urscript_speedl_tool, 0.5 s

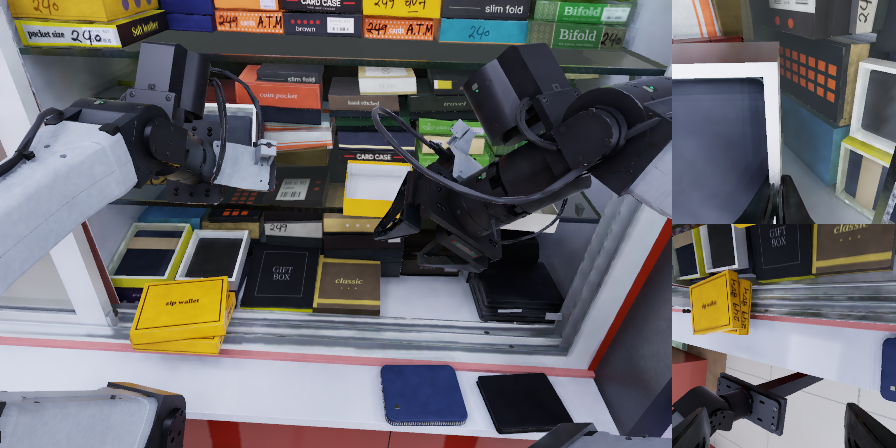R 84 278 386, -57 73 38, 80 59 7, 64. L -173 274 550, -2 54 84, -2 84 -54, 4. Camera 538, 1 55 83, 100 -2 0

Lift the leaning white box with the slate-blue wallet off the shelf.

speedl(in_tool([0.000, 0.000, 0.000, 0.00, 0.00, 0.00]), a=5) # right
rq_move(90) # right
speedl(in_tool([0.000, -0.001, 0.000, 0.01, 0.00, 0.00]), a=5) # left
rq_move(250) # left
